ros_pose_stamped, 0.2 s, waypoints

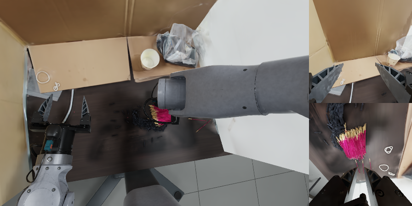R 307 -157 84, -6 -31 -95, 99 -15 -1, 14. L 351 202 196, 95 -13 -29, -14 -99 -1, 83. Camera 271 68 713, 9 -22 -97, -10 -97 21
right_pose: {position: {x: 0.3067, y: -0.1567, z: 0.0843}, orientation: {x: 0.748, y: 0.644, z: -0.126, w: 0.099}}
right_gripper: {position: 0.0143}
left_pose: {position: {x: 0.3507, y: 0.2017, z: 0.1964}, orientation: {x: 0.800, y: -0.057, z: 0.596, w: 0.038}}
left_gripper: {position: 0.0826}

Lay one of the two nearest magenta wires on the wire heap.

right_pose: {position: {x: 0.2946, y: -0.1756, z: 0.0843}, orientation: {x: 0.741, y: 0.651, z: -0.128, w: 0.102}}
